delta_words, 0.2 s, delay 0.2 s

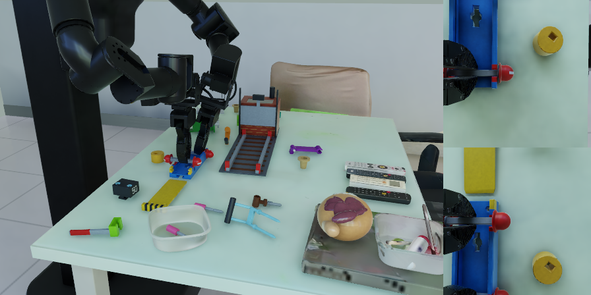R -117 504 1173, -1 100 -1, 24 1 97, 11. L -77 525 1293, -25 97 7, 25 0 97, 10. Camera 556, 0 37 93, 100 0 0

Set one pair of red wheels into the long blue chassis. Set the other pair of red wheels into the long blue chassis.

R close 11 L down 2 tipaway 0 close 10
